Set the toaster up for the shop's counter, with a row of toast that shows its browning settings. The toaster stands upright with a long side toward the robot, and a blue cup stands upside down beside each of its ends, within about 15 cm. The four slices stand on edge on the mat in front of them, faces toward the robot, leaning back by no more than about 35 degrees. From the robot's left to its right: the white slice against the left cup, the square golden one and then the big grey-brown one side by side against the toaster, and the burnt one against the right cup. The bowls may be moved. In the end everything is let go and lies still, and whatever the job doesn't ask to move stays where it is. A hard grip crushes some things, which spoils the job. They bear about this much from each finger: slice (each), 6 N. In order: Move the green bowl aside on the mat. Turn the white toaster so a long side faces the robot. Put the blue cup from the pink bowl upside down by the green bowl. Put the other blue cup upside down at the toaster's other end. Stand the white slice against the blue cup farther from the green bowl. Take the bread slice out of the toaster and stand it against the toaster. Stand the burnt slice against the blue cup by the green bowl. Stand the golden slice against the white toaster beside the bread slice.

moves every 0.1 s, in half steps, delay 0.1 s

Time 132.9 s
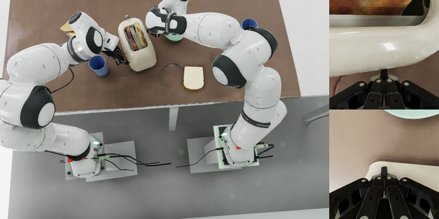C574 R467773435454588511527526407000e554667339 L443774389545589489527475407000e388654297

R451478501498466499500 L558470495501466498500
R453482497498464499500 L561472494501466498500
R451488495498464499500 L561474492499464497500
R452492491498462499500 L561476492499466497500
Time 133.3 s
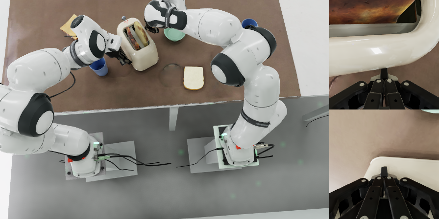C574 R464769436453588506540527412000e554669341 L447772388545589496541475412000e388654293

R454496487498462499500 L561478494499466497500
R453496483498462499500 L561478494499466496500
R454498481496462499500 L560480496499466496500
R453498477496462501500 L559480498499464496500
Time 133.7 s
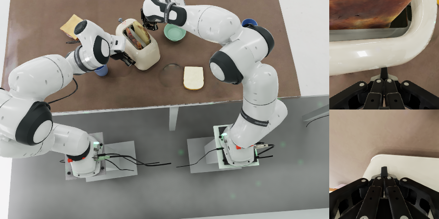C574 R461767437452588500553529420000e554671343 L453770386546589503555474420000e388653288

R454498475494462500500 L559480500499464496500
R454500473496462499500 L560478502499466496500
R457502471497462497500 L560478504499466496500
R458502468499462496500 L559478506499466496500
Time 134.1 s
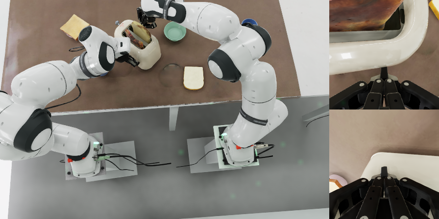C574 R458766436452588493565530430000e553673346 L458769385545589510567473431000e389653285

R458502466501462496500 L558478508499466496500
R461502464502462494500 L556478509501464496500
R462502461502460494500 L553478511501464496500
R465502459502460494500 L552478515501466496500
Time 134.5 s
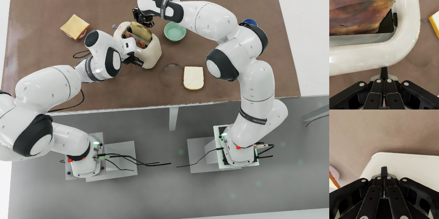C574 R454764435454588490576533443000e551675348 L464768384544588516577472443000e390653284

R467502458502462494500 L548478515501466496500
R469502459502462494500 L545478518501466496500
R472504455502462494500 L541480522501466498500
R471504453502462494500 L536482524503466499500
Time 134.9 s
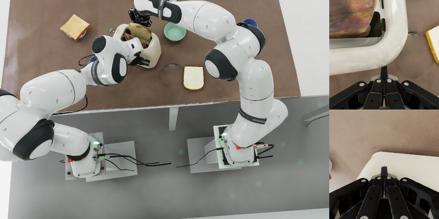C574 R451763432457589488584535458000e550676348 L470765384543587523585470457000e392654282

R473504452502462494500 L534486526500468500500
R476504450502462494500 L534488526500468500500
R478504449502462494500 L534490526498468499500
R481504448502462494500 L534490526498468499500
